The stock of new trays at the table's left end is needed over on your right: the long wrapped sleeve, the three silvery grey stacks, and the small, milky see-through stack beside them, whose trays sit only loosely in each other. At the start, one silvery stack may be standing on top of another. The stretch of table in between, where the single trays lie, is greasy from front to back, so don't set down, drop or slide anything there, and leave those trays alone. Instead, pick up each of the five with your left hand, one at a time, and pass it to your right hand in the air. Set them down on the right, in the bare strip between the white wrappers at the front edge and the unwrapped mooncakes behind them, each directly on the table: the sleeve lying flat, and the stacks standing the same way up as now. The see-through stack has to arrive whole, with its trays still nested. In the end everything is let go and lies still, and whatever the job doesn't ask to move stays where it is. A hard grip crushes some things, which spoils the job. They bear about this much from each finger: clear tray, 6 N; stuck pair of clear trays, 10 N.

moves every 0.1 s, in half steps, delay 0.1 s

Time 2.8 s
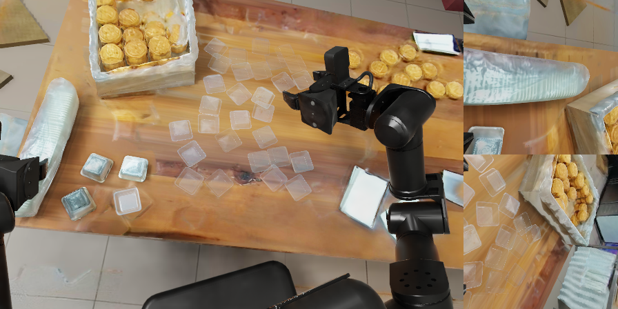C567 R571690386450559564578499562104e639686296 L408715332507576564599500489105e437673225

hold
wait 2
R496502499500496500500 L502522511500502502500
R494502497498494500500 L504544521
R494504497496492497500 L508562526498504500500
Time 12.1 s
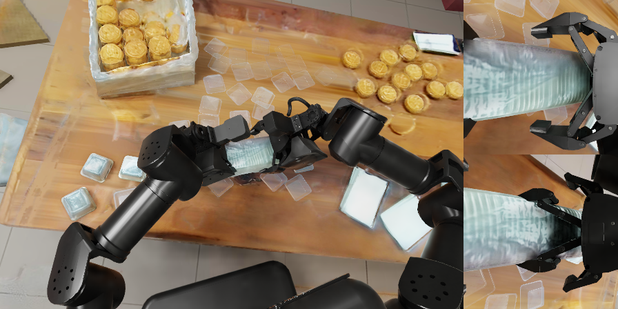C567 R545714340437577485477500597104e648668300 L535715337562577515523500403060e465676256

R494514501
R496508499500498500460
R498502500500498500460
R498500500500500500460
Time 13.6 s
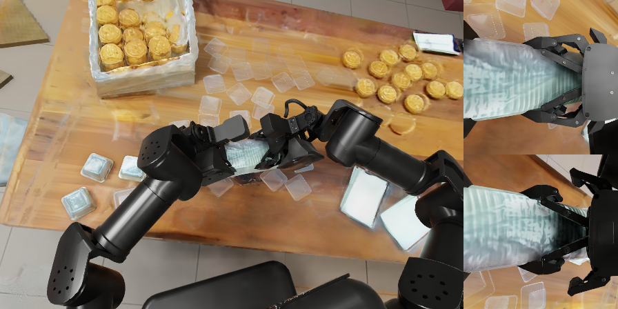C567 R545716340438577485477500597059e648669300 L535715337562577515524500403060e465676256

L502500498500500500540
L500502500500500500539
R499492504 L490512498498498502520
R499492504 L492512499498498502507
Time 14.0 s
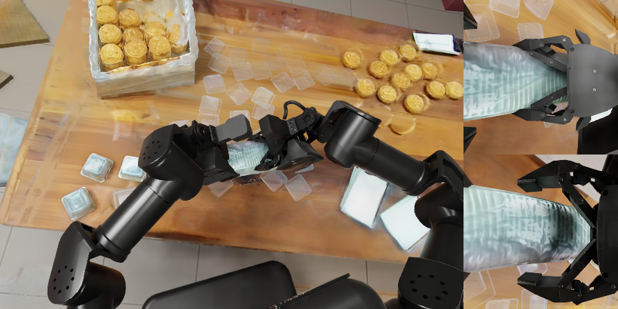C567 R545717339438577485477501597059e647669300 L536714338563576515523501403104e465676256

R499494504 L496510497
R502496502 L498508498
R500496502
hold
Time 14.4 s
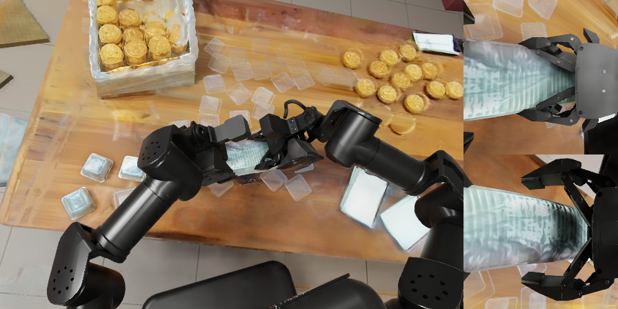C567 R545716340438577485477500597059e648669300 L536715337563576515523500403105e464676256

R525498506 L484476497
R551500511 L471452493
R570504518 L465434494
R574506519 L463432492502498498500
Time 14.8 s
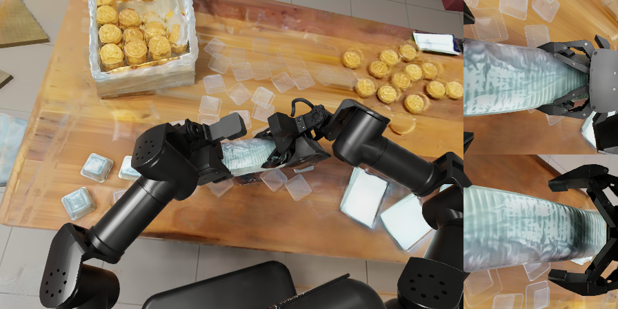C567 R554716342437576485476499597059e654665297 L530707336562577515524500403105e460673255

R574504519498504500490 L463436492
R573504523498512500490 L464458486502488498500
R573506527498520498490 L461478481502478498500
R570506528500522498490 L463490477500478498500
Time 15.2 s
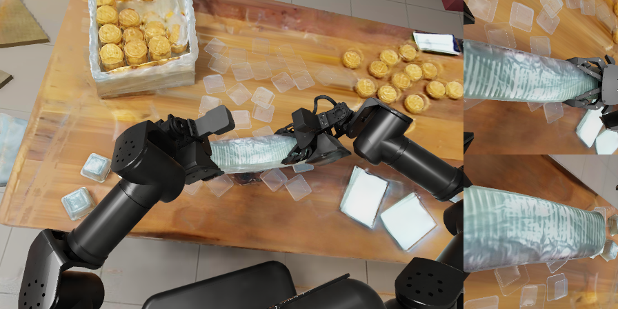C567 R567716346436576490484500599059e660660292 L522700333561577521533500406105e455672251

R568504530500528498490 L464502475501474496500
R569504534498536498490 L462514473503468496500
R569504534498538498490 L472516475500474498500
R566504532498536498490 L485508483500484498500
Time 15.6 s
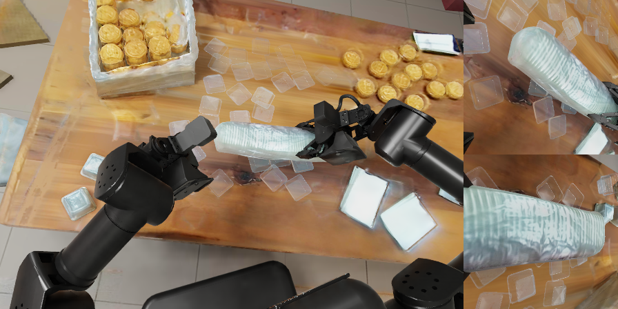C567 R579716354436576505508500600059e666652287 L514703329555576534552500414105e452678244

R566504532498536498490 L488504490503486496482
R565504534500538498490 L484506487500486498482
R567504534500538498490 L484508487500486498486e495514481
R568504532498538500490 L484506489502486498500
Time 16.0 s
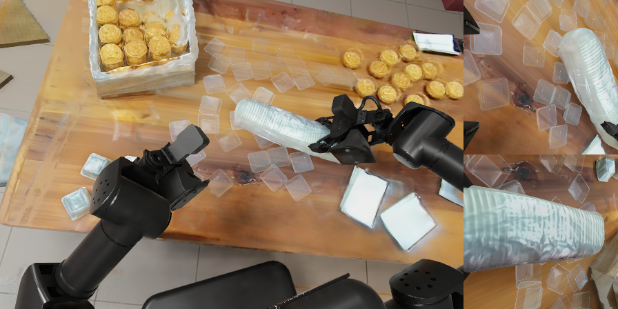C567 R591715361439576522534500594059e670645283 L511705327552575540561500420087e452683240

R568508532498538498490 L482506487500486498500
R567506534500538498490 L486506487500486498500
R564504531500536498490 L486508489500486498500
R564504529498536498490 L486506489502486498500
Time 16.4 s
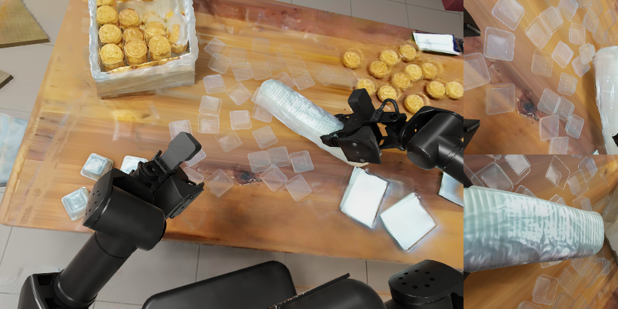C567 R604716368448576538559500581059e671639280 L507707324548575545569500427087e452687236

R562504527498538500490 L484506489502484498500
R562504527500538498490 L484506487502486498500
R560502527500538498490 L484506487501486496500
R556500526500538500490 L479506490500484498500
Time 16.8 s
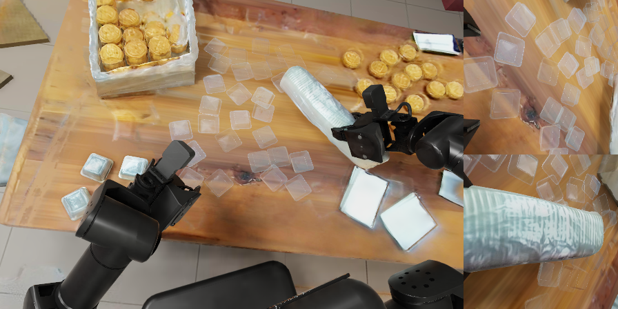C567 R615717373460577550579501562059e672636278 L504709322543574551576500435087e452690233

R554500526500538500490 L479506492500484498500
R553500523500538498490 L479508490500486498500
R551500521500536498490 L480510488500486498500
R551498521502536500490 L482510489500484498500
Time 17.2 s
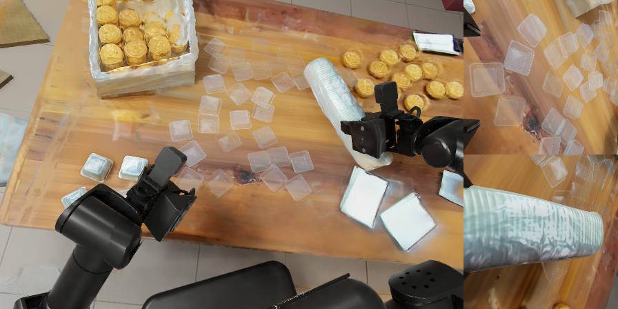C567 R625717377475577559592501538059e672635277 L499712320537574556583500444087e450691229

R551498521502538498490 L482508489500484498500
R552498519500538498490 L480508488500484498500
R546500518500538500490 L480508488502486500500
R544500518502538500490 L482510489500486500500
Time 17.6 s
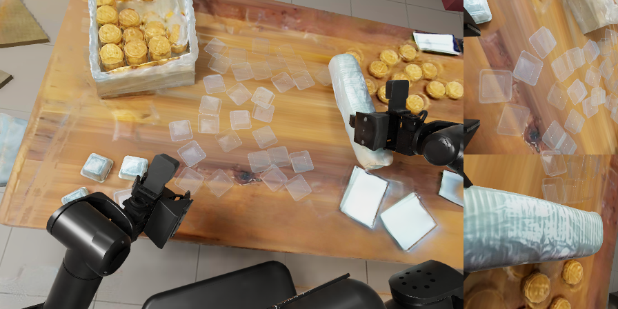C567 R634717381493577563599500511059e672636277 L495714318531574560589501454087e451694224

R542500515502536500490 L482508489500486498500
R542500513500536500490 L480510488500484498500
R540500513500538498490 L482508489502484498500e491504470
R540500513500538498490 L486508489502486498500e485498469
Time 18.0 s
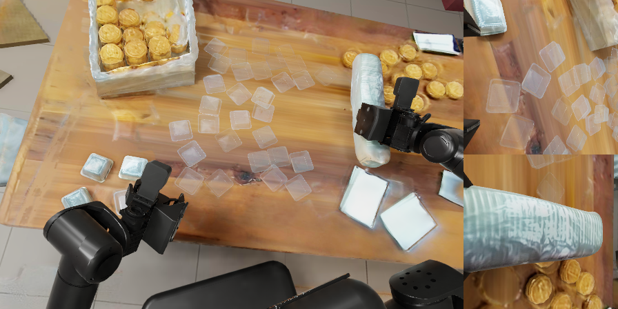C567 R642717383511577562598500483059e672638279 L492716316524573564593500464087e451697220

R536498512502536500490 L484510489500486500500
R536496512502536500490 L488512486500486498500
R537498510502538500490 L484508489500486498500e481492466
R535498510502538500490 L484508489500486498500e472482465
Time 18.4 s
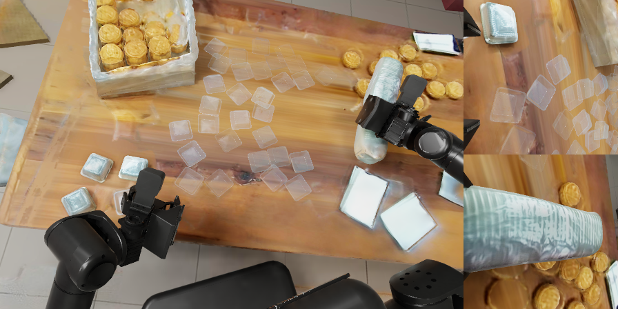C567 R650717384530577556588500453059e671643281 L487718313516573567597500476087e449697214

R533498510502536498490 L482512489502486500500
R533496510502536498490 L486512485500486498500
R533498510502538500490 L484510487500486498500e487492469
R533498510502538500490 L482508489502486500500e483488469
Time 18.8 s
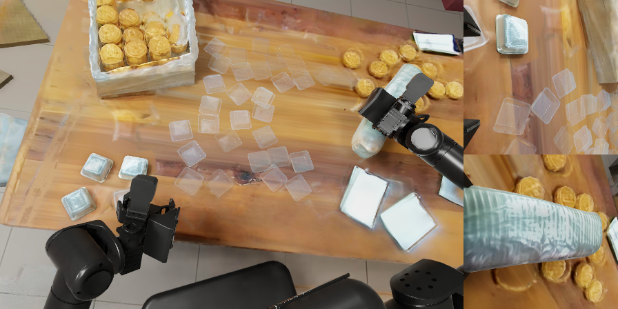C567 R656718385543577547575499434059e669649284 L484720311510572569599500486087e447696208

R533498510502536500490 L484512485500486500500
R533496508502536500490 L490512486500486498500
R533496508502538498490 L484510489502484500500
R533496510502538498490 L482508489502486500500
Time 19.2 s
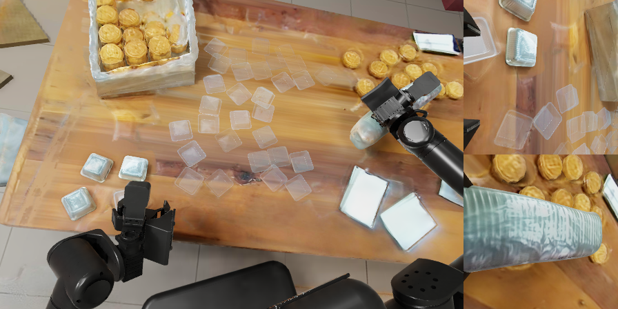C567 R662718386554577534554499416059e664656288 L480723309502572570600501497087e446696203

R533498510500538500490 L482508489500486498500
R535496508500538498490 L480508488502484498500
R533498508502538498490 L484508487502484500500
R531504507502538498490 L482508487500486500500
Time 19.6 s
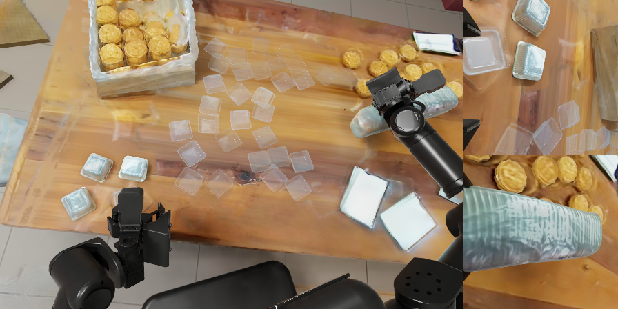C567 R668718387561577518529499404059e657662295 L476725306494571570600501508087e447697198

R534510506502538498490 L484508489500486498500
R537510506501536496490 L481508491502484500500
R531520507501530496490 L485508491502486500500
R524530504499522496490 L487506492502488498500
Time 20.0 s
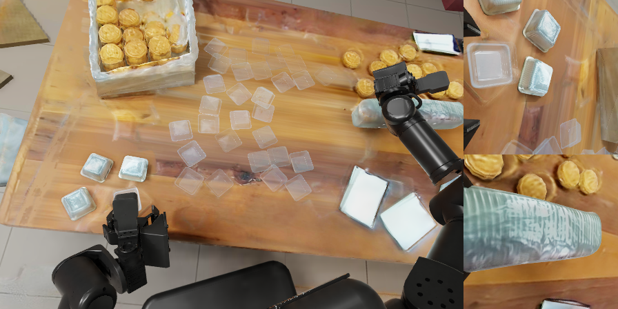C567 R674722388563578502503500400059e649663302 L473727304487571569598501518087e449699194

R518536501498516498490 L489504492502490498500
R514520500500510498490 L494500497
R510514500 L494500499500496500500
R508516501 L492500499
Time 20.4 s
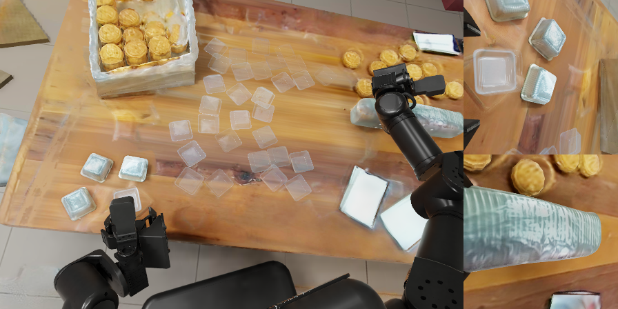C567 R676727388563578497495500400059e642666305 L471728303483571569597501523087e450700192

R506518499e491496507 L494500497502496500500
R507518497e493494507 L494500497502494500500
R513508498499498494490 L496500497
R510510500 L496500499500496498500
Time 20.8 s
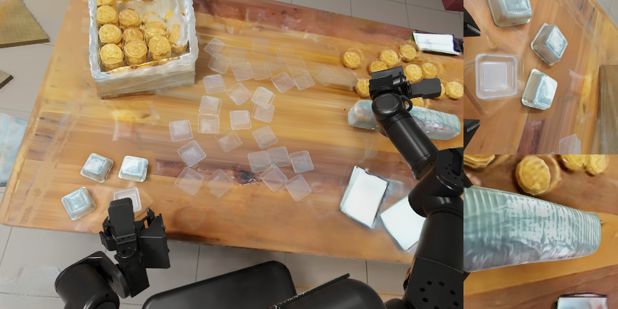C567 R675730388563578497496500400059e641666306 L470729302481571568597501526087e451700191

R506514499 L494498499
R507512497 L496498499
R507508497499500496540
R507504497498500498540
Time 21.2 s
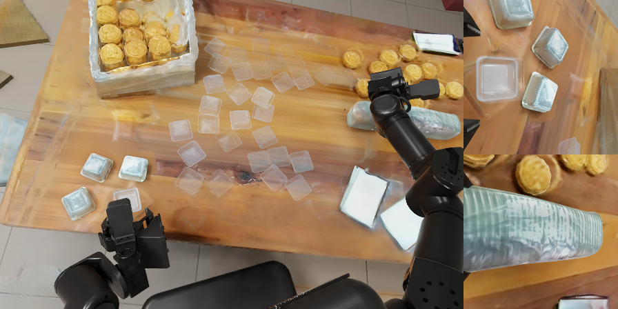C567 R676732388563577498495501400073e640666307 L469729302481571568596500527087e451700191

R507502497498500498540
R507504497498498498521
R505504497496498497507
R505504497
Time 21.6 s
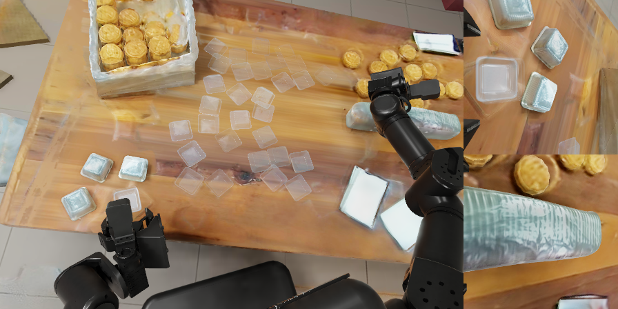C567 R676732388564577497496500400104e639666307 L469729302481571568596500527087e451700191

R502502498
hold
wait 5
L498522514500498500500
L496540524
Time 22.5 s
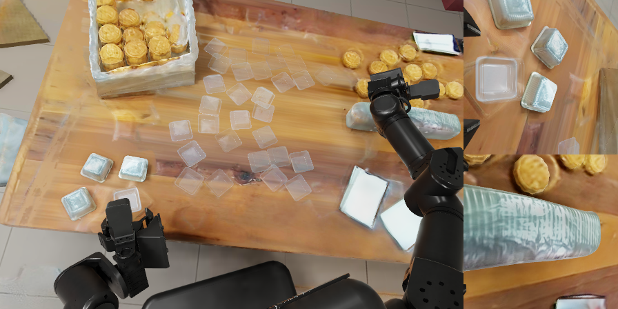C567 R676732388564577497496500400104e639667307 L469731303480570568596500528087e452701191

L499538520
L497530516
L497528518
L500526514
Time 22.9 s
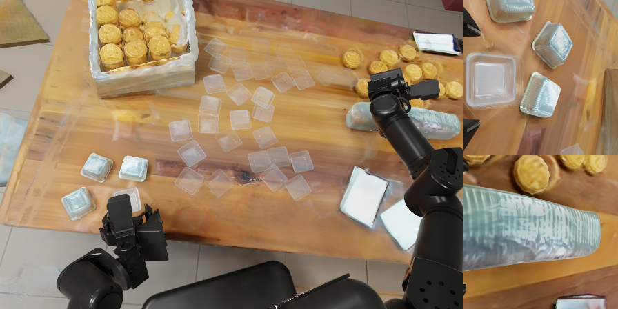C567 R676732388564577497496500400104e639667307 L468738307480571568596500528087e453702193

L500520512
L498516510
L499510506
L501508506
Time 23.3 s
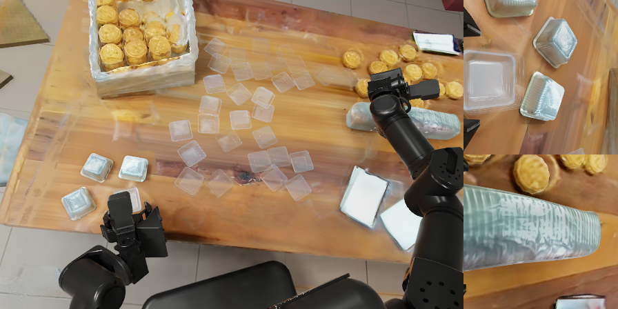C567 R676732388564577497496500400104e639666307 L467740308480571568596500528087e454703194

Re501488504 L501510508
Re501486504 L501512508500498500500
R506494501 L501514508
L501508506
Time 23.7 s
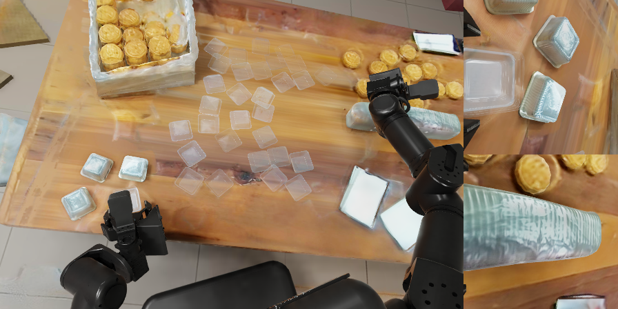C567 R676732388564577497496499400104e639665307 L467743310480571568596500529087e455704195

L502504502500500502495
L502500502500500502495
L502500500500500500495
L502500500500500500495
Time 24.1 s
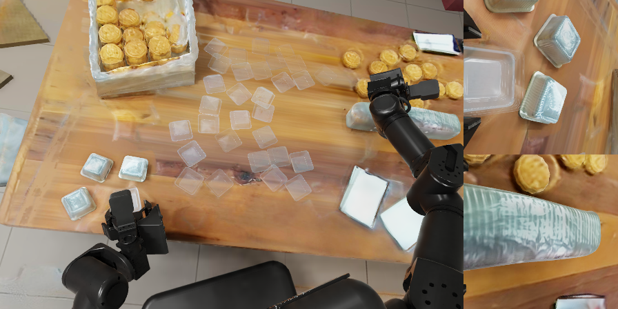C567 R676732388564577497496499400104e639665307 L467743310479571568596500529082e455704195

L502500500500500500495
L500500500500500500495
L500500500500500500495
L500500500500500500495
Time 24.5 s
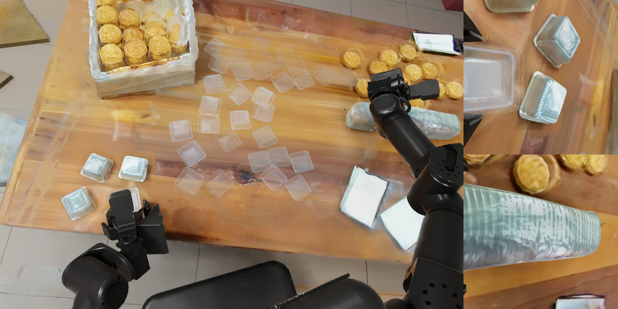C567 R676732388564577497496499400104e639665307 L467743310479571568596500529076e455704195

L500500500500500500495
L500500500500500500495
L500500500500500500495
L500500500500500500495
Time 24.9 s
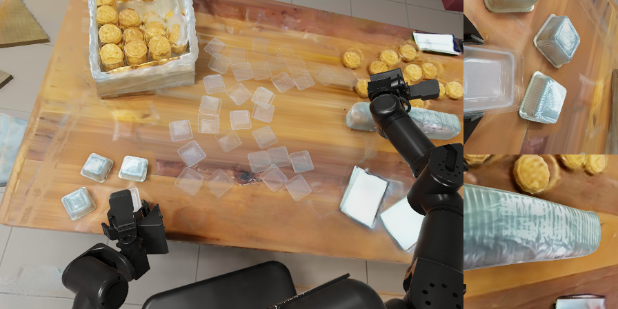C567 R676732388564577497496499400104e639665307 L467743310479571568596500529070e455704195

L500500500500500500495
L500500500500500500495
hold
hold
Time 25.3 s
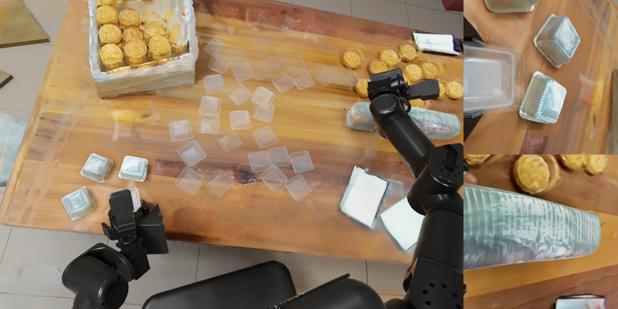C567 R676732388564577497496499400104e640664307 L467743310479571568596500529066e455704195

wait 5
R492470501 L500494500
R486442502 L500486500
R489456504 L500486500
R485456504502496500495 L497482504
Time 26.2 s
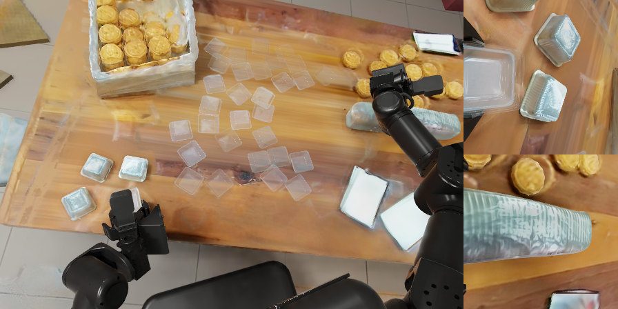C567 R674724388564577497496499400104e643660306 L468741310480571567596500529066e455704196

R480442501500494500495 L498480502
R477430504502492500495 L497474504
R469444505502478498495 L501466504502504500500
R462456506501464496495 L505456507502506500500
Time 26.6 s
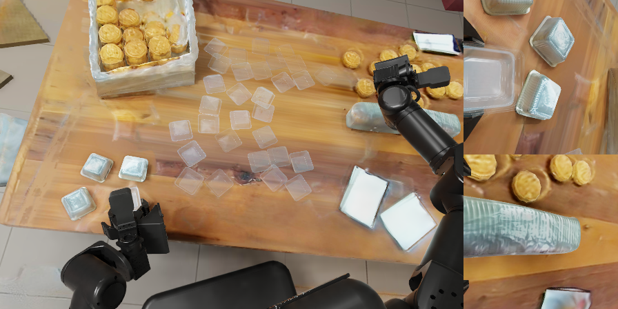C567 R670714388564577503504500400098e649654304 L469737310481571568596500528066e454703197

R459478503500460500495 L512456510502510502500
R461490501500460500495 L520460514502516500500
R464494500500462500495 L526472515502518500500
R464496500500462500495 L528482515502518500500
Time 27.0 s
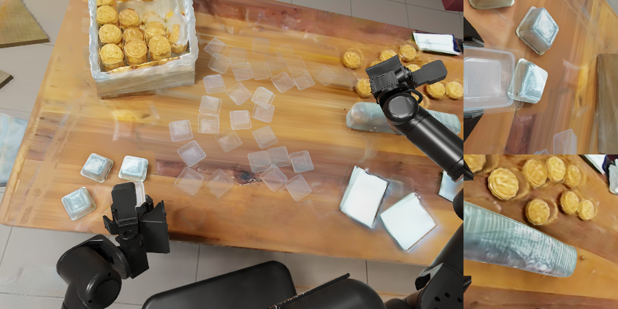C567 R662711389561576521532500405091e657650298 L472730312487571570598500518066e452701201

R465498500500462498495 L530488513500520500500
R465498500500462498500 L526490515500520502500
R464500500498462500500 L524492514500518502500
R465498500498462500500 L526494513500518500500
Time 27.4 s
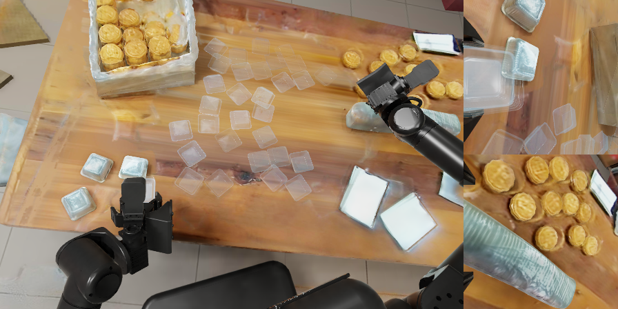C567 R655711389553576537557500418087e662648293 L479728315497571571600500504066e450699205

R465496500500462498500 L528494513500518500500
R465496500502462498500 L526494513500518502500
R465498500500462500500 L528494513502520500500
R467498500500462500500 L528492515502520500500
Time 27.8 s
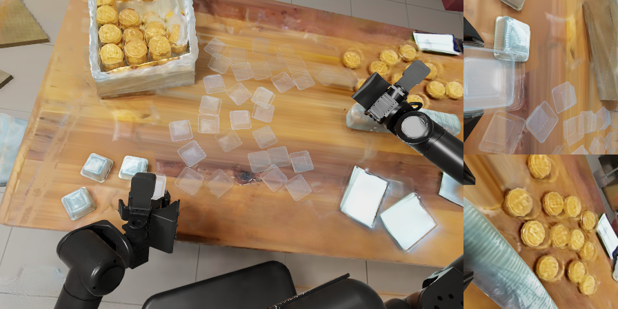C567 R647711390541576551578500437087e666646289 L485727317508570571599499489066e449697209

R465496500502462498500 L526494513500518502500
R464496498500464498500 L526492513500518502500
R464496496500464500500 L528494513500518500500
R464494498502462500500 L528494515500518500500
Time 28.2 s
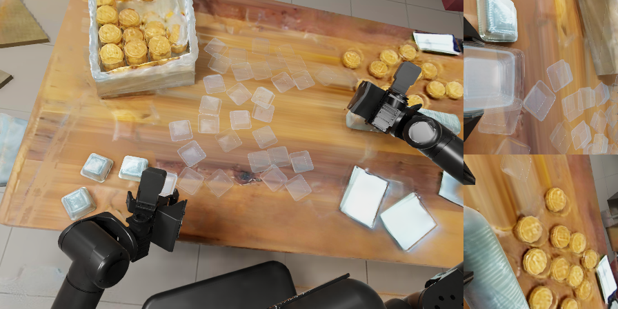C567 R639711390525576561592500461087e668645285 L491726319517570569597500476066e448695214

R464494496502462498500 L528494513500518500500
R461496493500464498500 L528494513500518500500
R461496491500464500500 L526494513500520502500
R459494491502462500500 L526494513500520502500
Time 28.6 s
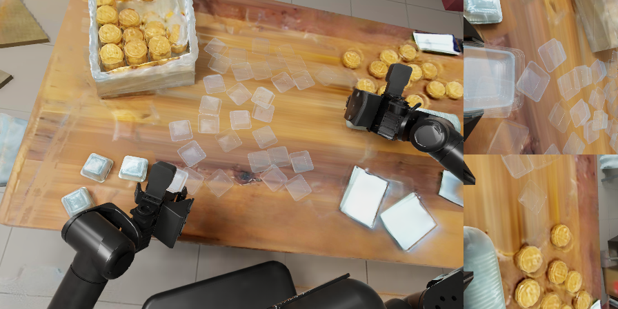C567 R630711388507575566599500489087e670644282 L497725322527571565593499462066e447692219

R459494489502464498500 L528492513502518500500
R458496487500464498500 L528494513502518500500
R456496486500462500500 L528494513500518500500e491476527
R456494484502462500500 L528494515500518502500e493474529
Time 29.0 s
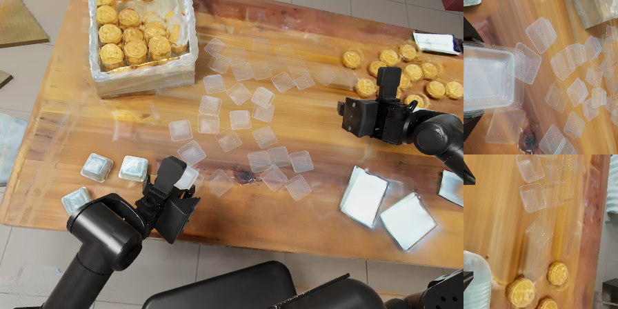C567 R621710385488575565599500517087e671644281 L504723324536570561587499450066e446689224

R454494482502464500500 L526494515500518502500
R455496480502464500500 L528494513500518500500
R453496480502462498500 L526494513500518500500
R453496478502464498500 L526494513500518502500
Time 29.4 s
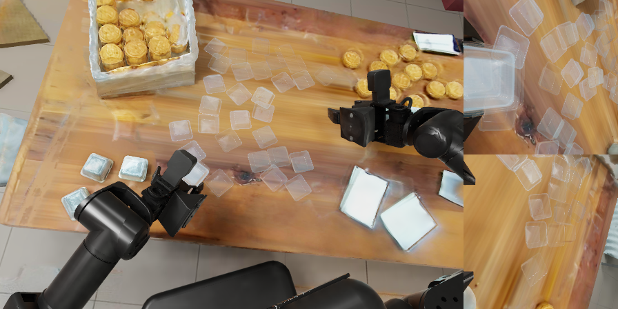C567 R612710381471574561590500543087e671643281 L510722326544571556579499439066e445685229

R447496477502464500500 L528492515502518502500
R446498474500462500500 L528492515502520500500
R444498470500462500500 L526496513500520500500
R444496470502462500500 L526496513500518500500
